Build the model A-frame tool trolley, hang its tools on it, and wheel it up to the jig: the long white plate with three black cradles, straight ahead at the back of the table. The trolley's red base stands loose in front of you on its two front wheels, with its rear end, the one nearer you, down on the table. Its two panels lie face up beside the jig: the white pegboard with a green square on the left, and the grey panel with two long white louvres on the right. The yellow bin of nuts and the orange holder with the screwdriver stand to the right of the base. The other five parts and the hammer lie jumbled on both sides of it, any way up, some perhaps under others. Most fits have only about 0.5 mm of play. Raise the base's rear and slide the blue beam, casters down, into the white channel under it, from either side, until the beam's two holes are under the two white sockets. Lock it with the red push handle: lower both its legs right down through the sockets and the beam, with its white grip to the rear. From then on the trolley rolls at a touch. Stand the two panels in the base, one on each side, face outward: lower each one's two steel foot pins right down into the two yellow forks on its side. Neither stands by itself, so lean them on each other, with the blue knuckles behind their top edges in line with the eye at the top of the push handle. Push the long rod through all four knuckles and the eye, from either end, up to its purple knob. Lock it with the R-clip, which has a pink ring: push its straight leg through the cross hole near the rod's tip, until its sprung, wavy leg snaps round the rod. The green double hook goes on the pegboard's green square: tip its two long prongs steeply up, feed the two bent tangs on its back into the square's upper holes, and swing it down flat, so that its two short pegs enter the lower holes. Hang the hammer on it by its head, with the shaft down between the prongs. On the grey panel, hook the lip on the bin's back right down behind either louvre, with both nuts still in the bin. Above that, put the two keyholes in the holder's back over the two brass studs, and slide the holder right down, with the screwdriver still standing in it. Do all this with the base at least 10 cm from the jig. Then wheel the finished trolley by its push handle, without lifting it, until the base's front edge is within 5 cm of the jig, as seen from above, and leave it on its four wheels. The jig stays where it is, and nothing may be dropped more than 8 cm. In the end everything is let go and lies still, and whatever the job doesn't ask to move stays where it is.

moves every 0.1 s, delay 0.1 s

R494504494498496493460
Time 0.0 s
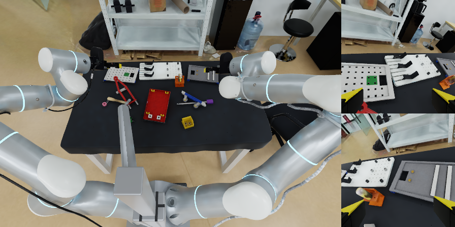C557 R563701456452568556588538529085e623601328 L423693455551563559586463466085e338612327

R488508487496493487460
R483509484495491484460
R484511483495491483476
R486510484495492483489
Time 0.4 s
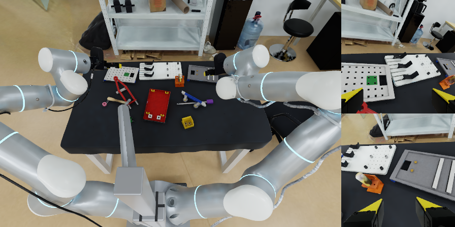C557 R558704452460578547590525536036e615596328 L423693455551563559586463466085e338612327

R486511483495491483500
R486510484496491483500
R486510484495492484500
R485510484495491483500
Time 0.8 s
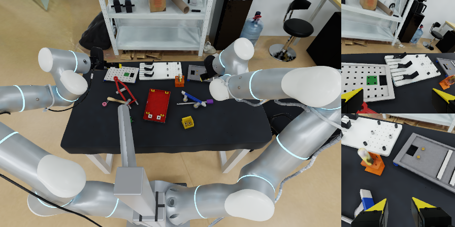C557 R552709445474589537589507546029e602590327 L423693455551563559586463466085e338612327

R484508485496491483500
R483508485496491484500
R483508486495491484500
R483508487495491484500
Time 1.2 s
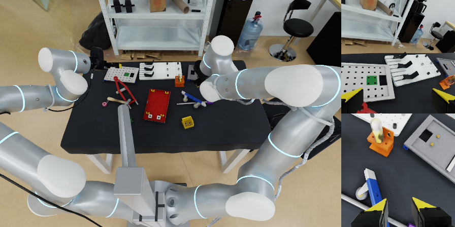C557 R547713438492596527582491556029e589586327 L423693455551563559586463466085e338612327

R481506487496490484500
R481505487497491485500
R484505490497492487500
R487504492498494490500
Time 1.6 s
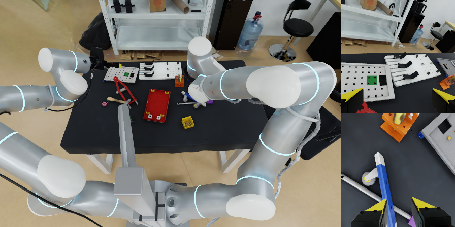C557 R541717433510597520571479567029e578585327 L423693455551563559586463466085e338612327

R491502497499496495500
R493501497499497495500
R495501496499497495500
R493502496499497495500
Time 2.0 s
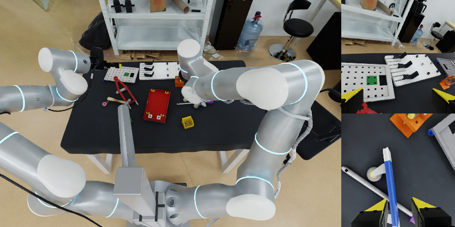C557 R539718430518597518566474571029e571585327 L423693455551563559586463466085e338612327

R493502496499497496500
R494501497499497496500
R494501497499497495500
R494501497499497495500
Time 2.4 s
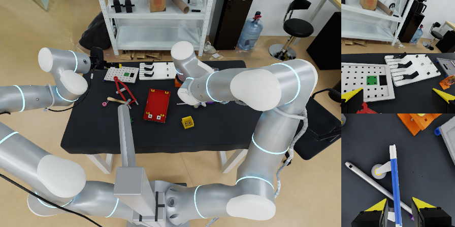C557 R537719429524596517561472574029e568586327 L423693455551563559586463466085e338612327

R495500499499498498500
R497499501
R499499501
hold
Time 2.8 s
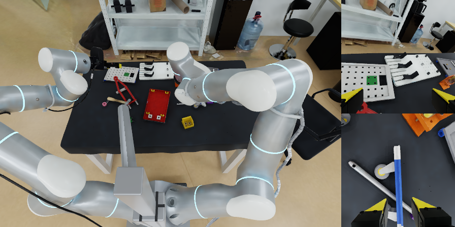C557 R536719428526595517559471575029e565586327 L423693455551563559586463466085e338612327

hold
R504514502
R509528505
R511527502
R512524500
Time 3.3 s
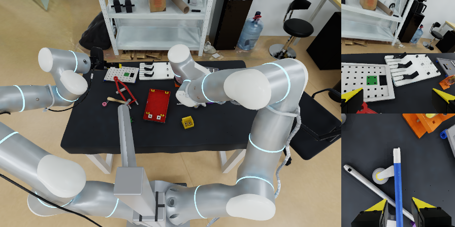C557 R537725430525595517559471575029e564588330 L423693455551563559586463466085e338612327

R507521503
R507521502
R509520501
R506515501
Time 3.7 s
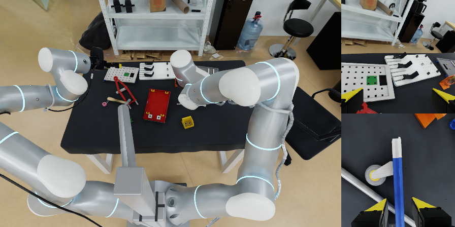C557 R539732431525595517559471575029e562591334 L423693455551563559586463466085e338612327

R504511500
R503506500
R502503500
R501501500500500501471
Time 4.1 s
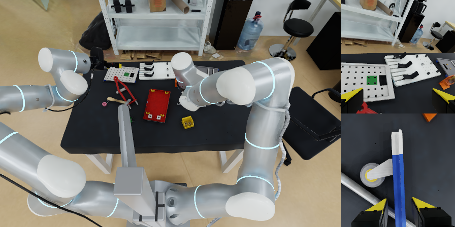C557 R540735431526595517559471575029e561593336 L423693455551563559586463466085e338612327

R500501500500500501471
R501501499499500500486
R501501499499500500490
R500501500500500500490
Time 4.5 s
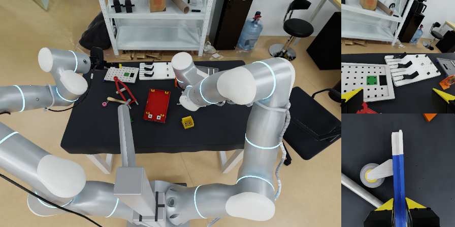C557 R540735431525595516559471575012e561592336 L423693455551563559586463466085e338612327

R500501500500500500490
R500486499
R500471499
R497459502
R494456504
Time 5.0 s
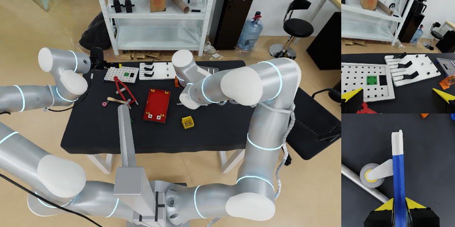C557 R542730430527595515559472576012e564590333 L423693455551563559586463466085e338612327

R494472504
R495487503
R498497500
hold
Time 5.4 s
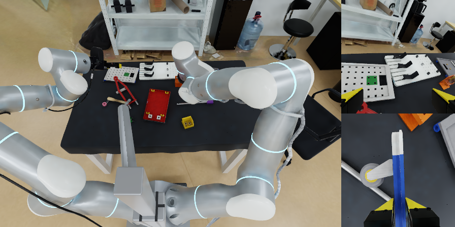C557 R541721431525595516559471575012e568587329 L423693455551563559586463466085e338612327

hold
hold
R491494496500496502490 L510499493495506498465
R482488492501491504490 L520497486489511496465
R477485490501490505490 L520490488489512495478
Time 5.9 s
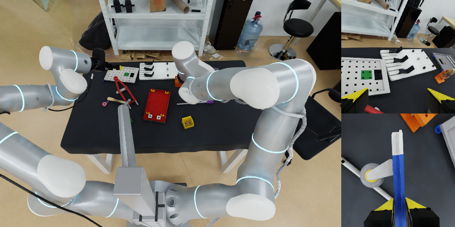C557 R539720430523596517557472578012e569586328 L427695452556566550583458463063e338612327

R477485489501490505490 L519486490490512495500
R478485490501490506490 L520487490489512495500
R478485489501490506490 L520488490489512495500
R478485489501490505490 L520489491490512495500
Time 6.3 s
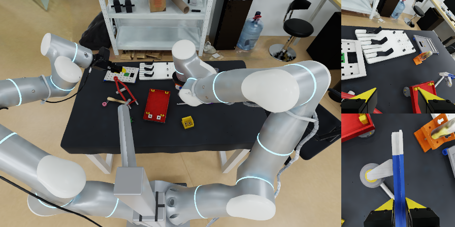C557 R530714426514597521547475585012e575584324 L436693444568569526572445457051e339611326

R478485489501490505490 L522491490489512495500
R477485489501490505490 L523492490489512495500
R477485489501490505490 L523492491489512495500
R477485489501490506490 L524493490488513495500
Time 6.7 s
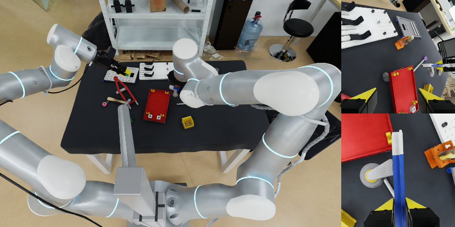C557 R522709423504597524536476590012e582583321 L445690437575566500560433456051e341613331

R477485489501490506490 L524493491488513495500
R478486490501490505490 L525493492489512494500
R478486490501490505490 L525494491489512494500
R478486489501490506490 L525495489488513495500
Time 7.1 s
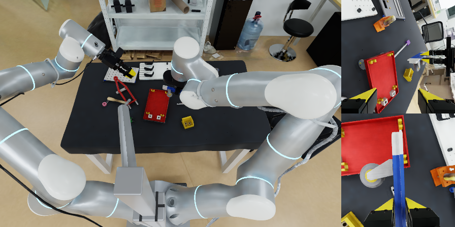C557 R513703419494597525523477594012e587583319 L454688430577558474546421460051e345618340

R479485489501490506490 L526495490488513495500
R487491493500495503490 L518496498494507496500
R488492494500496503490 L516498499494506497500
R487491495501494503490 L515496493492508497500
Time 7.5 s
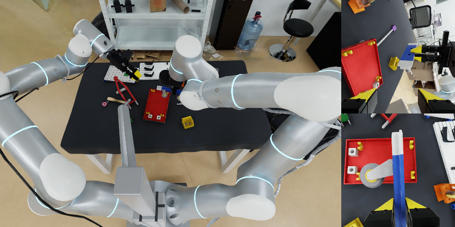C557 R506698415486596525514477596012e592583318 L461687425574549454536413466050e350625350

R486490495501494504490 L517497494493508496500
R491494497500497503490 L512498498496504498500
R494495498500497502490 L509499499497503499500
R493494499501497502490 L508497497497504498500
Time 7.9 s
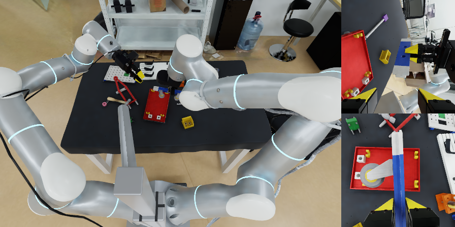C557 R502696413481595524508477597012e594583318 L466686422571542444531409471050e355630356

R493494499501498502490 L509498497496504498500
R494495498500497502490 L509499497497504498500
R495496498 L508499498498503498500
R495495500500499501490 L507498498498503499500
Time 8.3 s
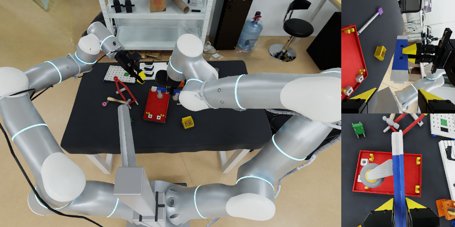C557 R500694412478595523504477597012e595584318 L468686421569538438527407474050e357633359

R495495500501498501490 L506497498497503499500
R495496500 L507498498498502499500
R497497500500499501490 L505499499499501499500
R498499500 L503499499
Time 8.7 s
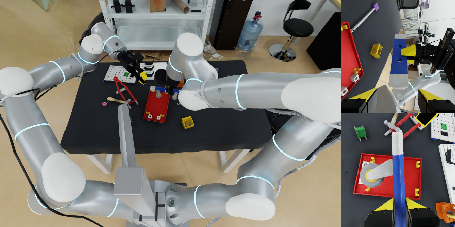C557 R498693412477594523502477597012e595584318 L470685419567535435525406476050e359635361

L502498500
L501498501
hold
hold
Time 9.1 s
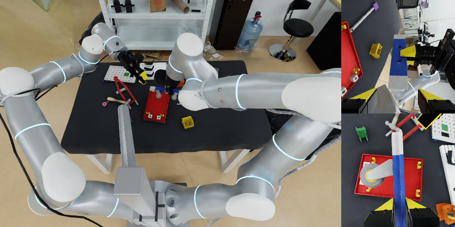C557 R498693411476594523502477597012e595584318 L470685419567534435525406476050e359635362

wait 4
L507504492
L513508486499501500500
L514509481
L510506487
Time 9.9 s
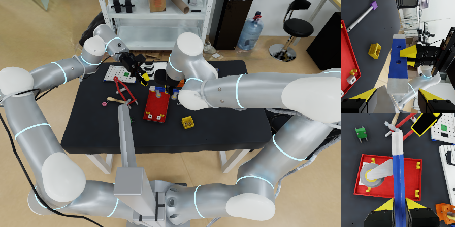C557 R498693412476594523502477597012e595584319 L474686417567534434525406476050e359635362

L507505489
L506504492
L506504492
L503502494
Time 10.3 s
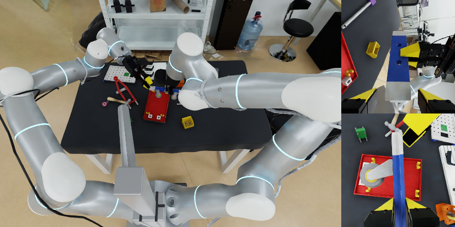C557 R498693412476594523502477597012e595584319 L477688413567534434525406477050e359635361

L503502495
L503502496
L503502495
L503502495
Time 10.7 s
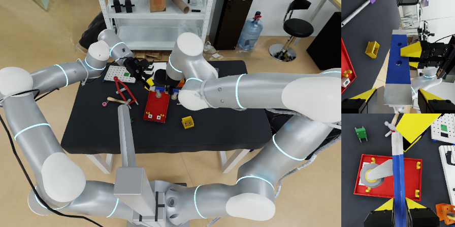C557 R498693412476594523502477597012e595584319 L478689412567534434525406477050e359635361

L503502496
L503502496
L501501497
hold
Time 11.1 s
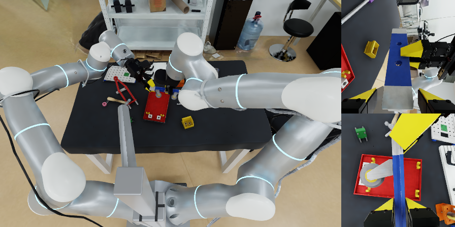C557 R498693412476594523502477597012e595584319 L480690410567534433524406477050e359635361

L499500500501500499460
L499500500501500499460
L499501500500500500464
L499501500500500500466
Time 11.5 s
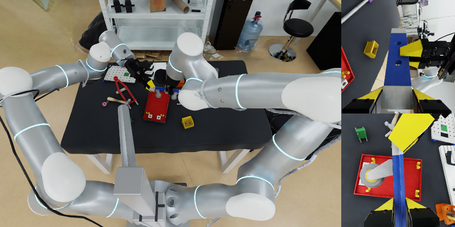C557 R498693412476594523502477597012e595584319 L480690410567534434524406476036e359635361

L500500500500500500466
L500500500500500500466
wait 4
R500500500500500500514
R500500500500500500514
R500500500500500500510
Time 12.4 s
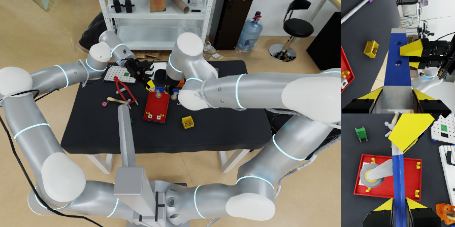C557 R498693412476594523502477597018e596584318 L480690410567534434524406476036e359634361

hold
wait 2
R504486496
R508472493
R507460492
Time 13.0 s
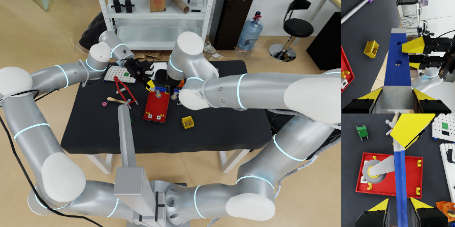C557 R500691411477595522502478597024e597584317 L480690410567534434524406476036e359635361

R506457492
R502472496
R499487499
hold
